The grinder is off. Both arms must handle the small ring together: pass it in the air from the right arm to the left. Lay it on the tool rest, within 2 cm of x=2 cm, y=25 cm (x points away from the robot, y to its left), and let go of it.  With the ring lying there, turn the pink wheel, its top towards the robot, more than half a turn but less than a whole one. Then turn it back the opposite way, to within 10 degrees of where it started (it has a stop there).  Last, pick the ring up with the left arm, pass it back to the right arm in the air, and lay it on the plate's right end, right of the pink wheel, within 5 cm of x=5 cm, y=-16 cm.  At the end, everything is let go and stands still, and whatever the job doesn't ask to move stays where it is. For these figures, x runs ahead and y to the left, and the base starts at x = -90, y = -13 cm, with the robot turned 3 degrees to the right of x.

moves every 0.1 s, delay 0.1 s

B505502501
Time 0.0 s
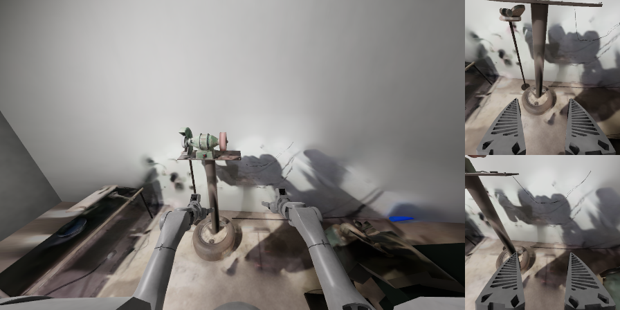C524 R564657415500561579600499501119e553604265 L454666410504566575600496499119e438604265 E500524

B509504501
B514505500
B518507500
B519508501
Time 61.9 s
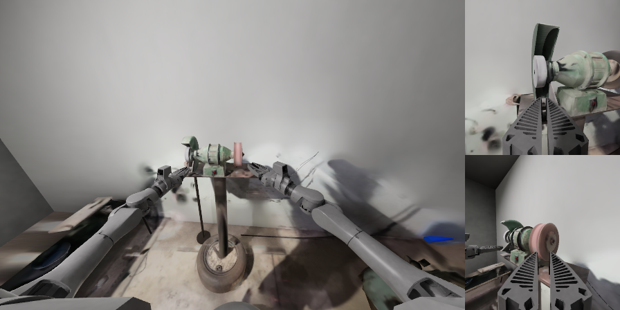C524 R525590423440496580580500560027e592597270 L428605439528507596596499472009e397581273 E500524

R495501497501500502500 L497489493498500497500
R492501496501499502500 L497489491497500495500
R489502494501498502500 L497490489496501493500
R489501494 L498491488496501492500
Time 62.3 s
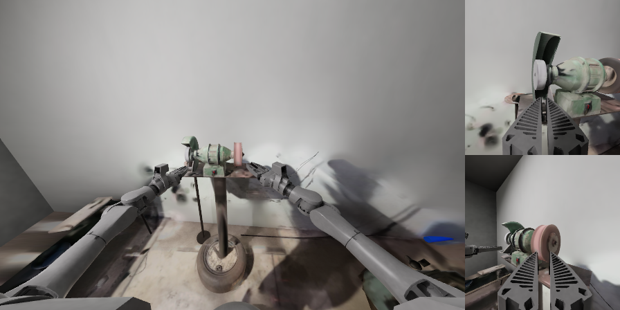C524 R523589423440494580580501560027e591597270 L428602436529508595596494471009e395580270 E500524

R489501494501499502500 L499492488496501492500
R487500494502499503500 L501492488495502491500
R487501493502498503500 L502491488494502490500
R486501493502498503500 L503491488494502490500
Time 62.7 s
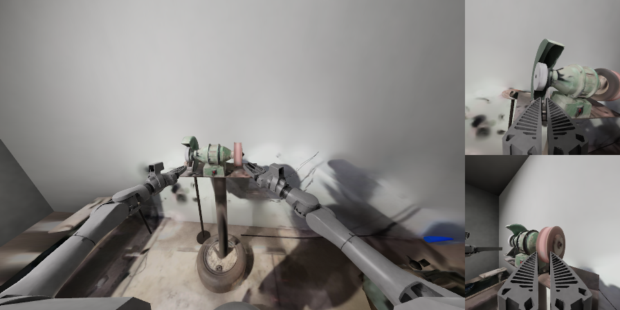C524 R518588420438490578578501562027e588599269 L427598431532511594593479471009e392578265 E500524

R491502495 L501494493496501494500
R490501495501499502500 L503495494496501494500
R488501494501499502500 L505493494495501491500
R486501493501498503500 L506493493494501489500
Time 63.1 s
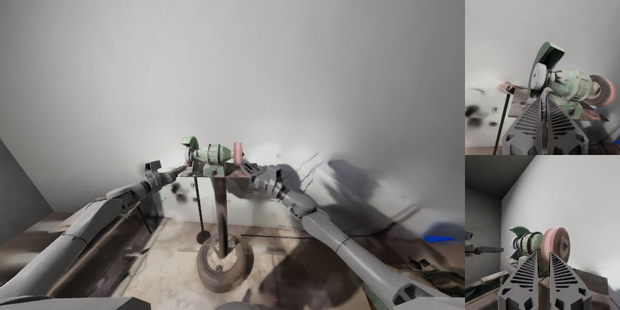C524 R513588419438486577577502563027e586600269 L429596428535513593590466471009e391578263 E500524

R491501495 L504495495496501493500
R491501495501499502500 L506495496497501494500
R488500494502499502500 L508493496495501491500
R486501493502498502500 L510493496494502489500
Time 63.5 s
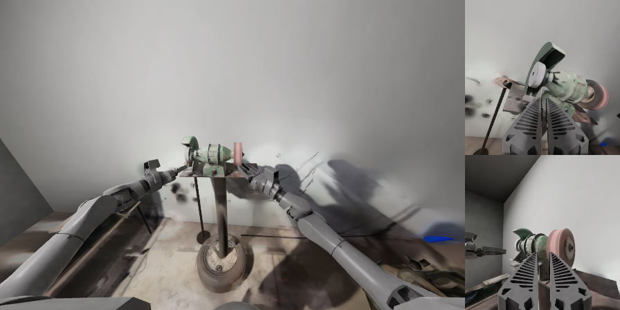C524 R509587417437482575576503565027e583601269 L431595426538516591585454473009e391578262 E500524

R491501495 L506493498497501493500
R491500495501499502500 L505493499497501493500
R488498494502499503500 L508491497496501490500
R485499493502498503500 L508490497495501489500
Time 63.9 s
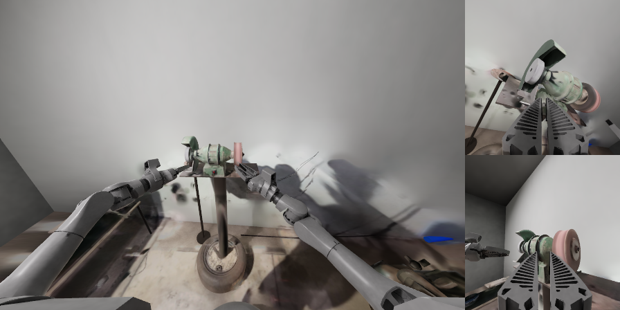C524 R505587415436479574575504566027e580602268 L434593424541517589578443475009e392578263 E500524

R491500496 L506493498497501493500
R491499496502499502500 L505492498497501493500
R488498495502499502500 L507492497495501491500
R485498494502498503500 L509491496495502490500
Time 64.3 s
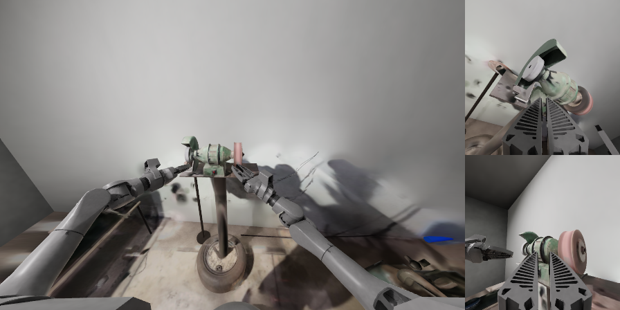C524 R501587413435475572574504568027e577602268 L437592423545518588570432478009e393579263 E500524

R491498496 L505492498497501493500e505505504
R491498496502499502500 L504493498497501493500e506506504
R488497494502499502500 L509491497496502490500
R485497493502498502500 L510490497495501489500
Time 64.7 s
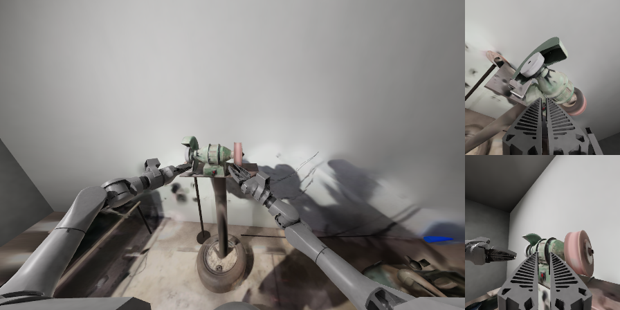C524 R497586411435472570572505569027e574603269 L440591421548518586562423482009e394581265 E500524

R491498496 L505492498497501493500
R491499497502499502500e488501501 L506492498497501493500
R488498495502499503500e485502501 L507490497496501490500
R487497495502499503500 L509490496495502489500
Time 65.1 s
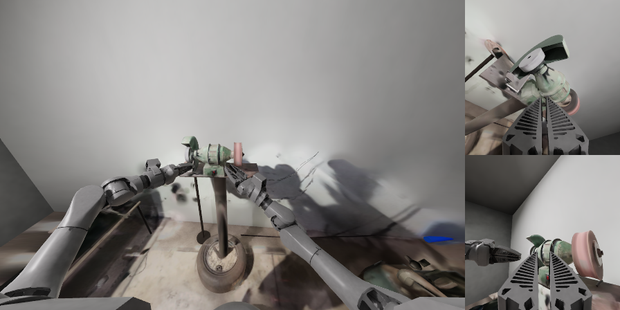C524 R493585409434469568571505570027e571603269 L443590420551518584554417486009e396582266 E500524

R493498496 L505493498497501493500
R491498495501498502500 L505492498497501493500
R488498494502498503500 L507490497496501490500
R486497494502498503500 L508490497495501489500
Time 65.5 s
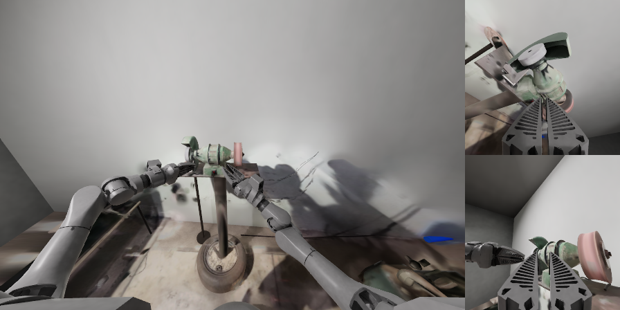C524 R488585407434465566569505572027e566604270 L446588418555517582541409492009e397583267 E500524

R491497497 L505492498497501493500
R491497497502499502500 L505492498498501493500
R488497495502499502500 L507490496496501490500
R485497494502499503500 L508491496495501489500
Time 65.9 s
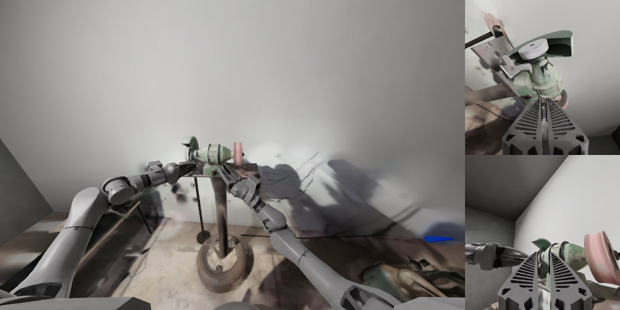C524 R485584406434462565568506573027e563603271 L449587417558516580532405496009e398584268 E500524

R486496496502498503500 L508490497495501489500
R485495497502498502500 L508490497494501488500
R488494498502499502500 L507491498495501489500
R488495498502499502500 L506491498495501490500
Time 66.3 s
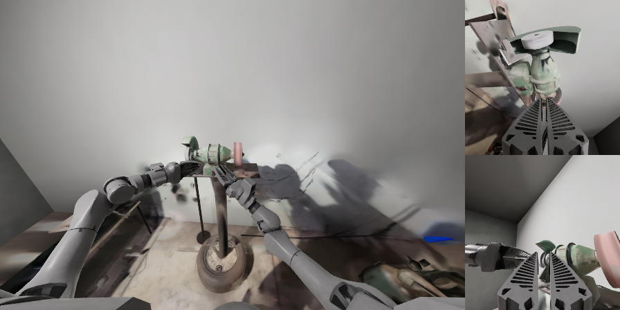C524 R479583405434458562566506575027e558603272 L453584415562514577516401504009e400586268 E500524

R488496498502499502500 L506491498495501490500
R488495498 L505492499496500490500
R490496498501499501500 L504493499497500492500
R493496500 L504495498496501493500
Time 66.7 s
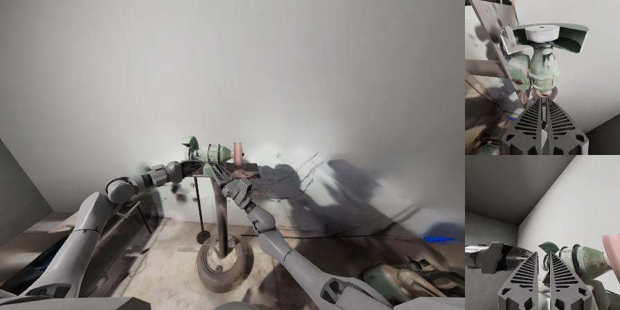C524 R474581404434455560565506576027e554602275 L456582413565510575502401512009e401587269 E500524

R493496501501499501500 L504494498496501493500
R493496502 L503494499497500493500
R494495502 L503494499497500494500
R495495501 L504495499497500495500
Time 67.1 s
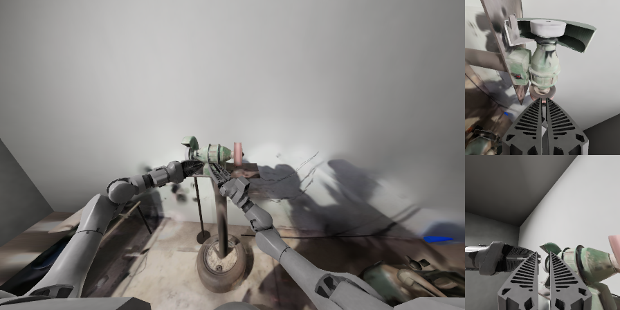C524 R472580404434454559564505576027e551601276 L459581412567509574493402517009e402587269 E500524

R495497501 L503495499498500495500
R495498502 L502495499499500495500
R496498503e493497503 L502496499498500496500
R496498503 L502497499498500496500
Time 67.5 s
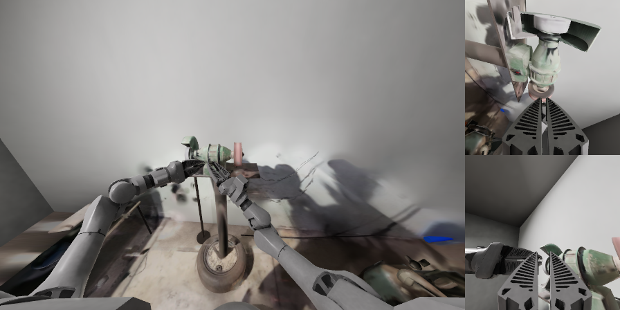C524 R470578405434453559564505576027e550600277 L460580411568507573488403521009e403588268 E500524

R498499503 L502495499499500496500
R497500503 L502495499498500496500
R498499504 L502495499498500496500
R498498505 L501496499498500496500
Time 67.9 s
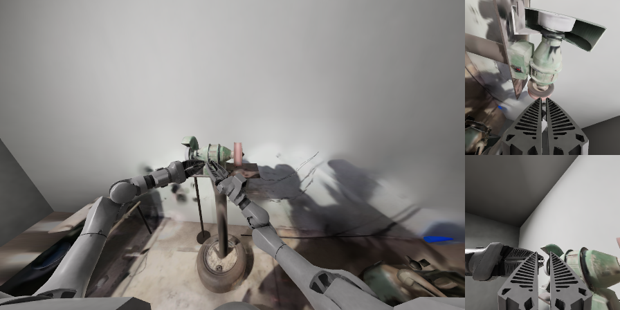C524 R469577406434453559564505577027e549600278 L461580411568506573483404523009e403589268 E500524

R498498504 L502496499498501495500
R498498504 L502495500499501495500
R498498504 L501496500499500497500
R499499503 L500494500
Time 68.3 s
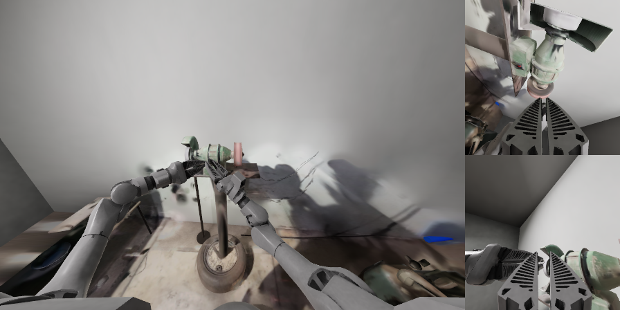C524 R468576407434453559564505576027e548599279 L463579410569505572479406526009e404589268 E500524

R499501501 L499495501
R500502501 L498497501
R500502501 L498497501
L499496501
